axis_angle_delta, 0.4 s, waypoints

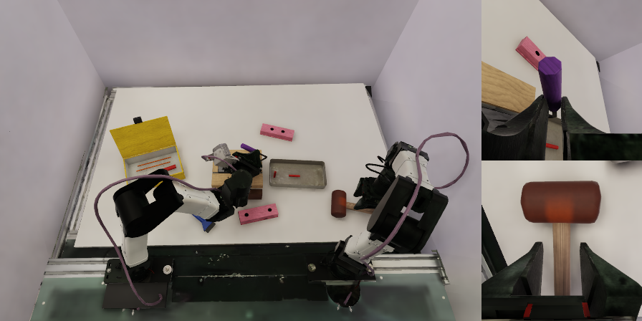R 198 -391 67, -9 2 -100, 97 -21 -9, 45. L 333 -48 147, 99 -13 -6, -3 -63 78, 15. Camera -177 -4 944, 52 0 -85, -1 -100 0

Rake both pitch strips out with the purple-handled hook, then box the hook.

right position: 0.0 0.0 0.0; gripper: 4.6
left position: 0.0 1.0 -1.1; rotation: 0.90 -0.05 0.43 1.1; gripper: 0.0
